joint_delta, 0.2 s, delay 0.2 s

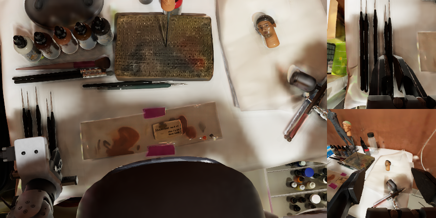R joints 15 -16 -70 -38 22 49 80, 170 -281 198, 88 39 -28, 38 -92 -8, 80. L joints 39 43 4 -43 -49 37 23, 151 214 12, 64 1 -77, 1 -100 0, 11. Camera 92 11 719, 16 -2 -99, -11 -99 0

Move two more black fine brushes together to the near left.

L505497492499509493501515
